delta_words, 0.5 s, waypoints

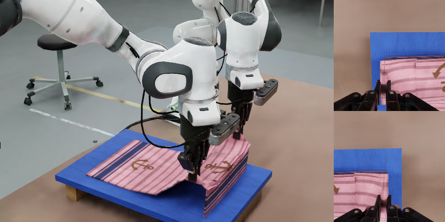R 69 684 1103, -1 100 0, -52 -1 -85, 11. L 209 685 1333, 0 100 1, -52 1 -86, 11. Camera 892, 0 42 91, 100 0 0

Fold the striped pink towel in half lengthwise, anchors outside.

R left 42 down 45 away 29 tipaway 0 close 11 L left 44 down 45 away 24 tipaway 0 close 11
